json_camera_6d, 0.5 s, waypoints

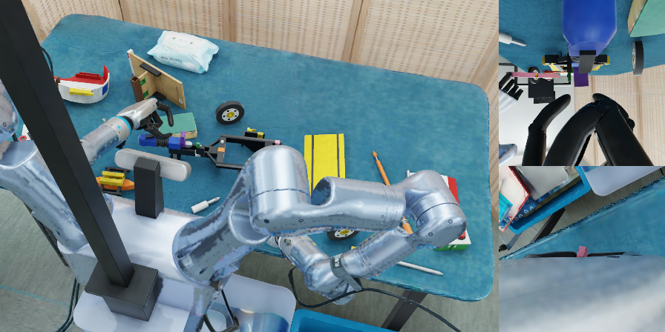R 80 162 1134, 28 53 80, -68 -48 56, 9, tips -4 101 105, -24 109 136, -25 80 84, -39 82 69, -57 80 62. L -194 -90 1231, 89 27 36, 2 -82 58, 26, tips 26 94 114, 56 115 139, 46 80 85, 53 84 62, 67 80 48. Camera 1058, 1 -59 -80
{"right": {"position": [0.080, 0.162, 1.134], "rotation": [-0.679, 0.698, -0.228, -0.678, -0.478, 0.558], "gripper": 0.009, "thumb": [-0.004, 0.101, 0.105], "index": [-0.024, 0.109, 0.136], "middle": [-0.025, 0.080, 0.084], "ring": [-0.039, 0.082, 0.069], "little": [-0.057, 0.080, 0.062]}, "left": {"position": [-0.194, -0.090, 1.231], "rotation": [-0.447, 0.509, 0.735, 0.018, -0.817, 0.577], "gripper": 0.026, "thumb": [0.026, 0.094, 0.114], "index": [0.056, 0.115, 0.139], "middle": [0.046, 0.080, 0.085], "ring": [0.053, 0.084, 0.062], "little": [0.067, 0.080, 0.048]}}

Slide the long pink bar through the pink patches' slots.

{"right": {"position": [0.061, 0.179, 1.136], "rotation": [-0.390, 0.859, -0.331, -0.891, -0.261, 0.372], "gripper": 0.000, "thumb": [-0.005, 0.101, 0.106], "index": [-0.024, 0.109, 0.136], "middle": [-0.025, 0.080, 0.084], "ring": [-0.039, 0.082, 0.069], "little": [-0.057, 0.080, 0.062]}, "left": {"position": [-0.223, -0.093, 1.229], "rotation": [-0.476, 0.492, 0.729, 0.042, -0.815, 0.578], "gripper": 0.033, "thumb": [0.025, 0.094, 0.113], "index": [0.056, 0.115, 0.139], "middle": [0.046, 0.080, 0.085], "ring": [0.053, 0.084, 0.062], "little": [0.067, 0.080, 0.048]}}
